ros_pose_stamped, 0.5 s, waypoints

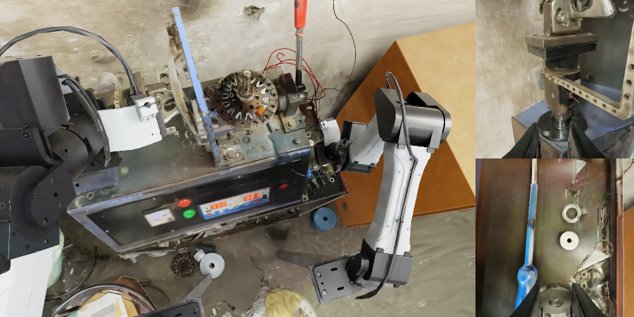R 361 -331 82, 51 8 -86, 7 -100 -6, 22. L 357 165 613, 66 -6 -75, -75 1 -66, 22. Camera 122 17 1015, 28 -7 -96, -26 -97 0
right_pose: {position: {x: 0.3609, y: -0.3308, z: 0.0825}, orientation: {x: -0.963, y: -0.024, z: -0.266, w: 0.036}}
right_gripper: {position: 0.0215}
left_pose: {position: {x: 0.3566, y: 0.1649, z: 0.6130}, orientation: {x: -0.651, y: 0.671, z: -0.271, w: 0.230}}
left_gripper: {position: 0.0223}

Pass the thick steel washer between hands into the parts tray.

right_pose: {position: {x: 0.3752, y: -0.3411, z: 0.0113}, orientation: {x: -0.979, y: 0.003, z: -0.204, w: 0.003}}
right_gripper: {position: 0.0000}
left_pose: {position: {x: 0.3568, y: 0.1672, z: 0.6150}, orientation: {x: -0.653, y: 0.668, z: -0.265, w: 0.239}}
left_gripper: {position: 0.0219}
